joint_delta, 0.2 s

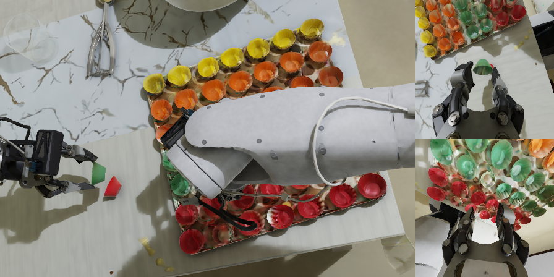R joints -8 -51 -10 -115 -11 44 69, 314 -96 84, 8 6 -99, 58 -81 0, 51. L joints 7 -39 20 -77 75 -46 32, 388 176 85, -12 -72 -69, -96 27 -12, 37. Camera 103 -218 874, 34 20 -92, -15 -95 -27

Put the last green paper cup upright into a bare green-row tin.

R526582514466507456504501 L421501479328263479126498
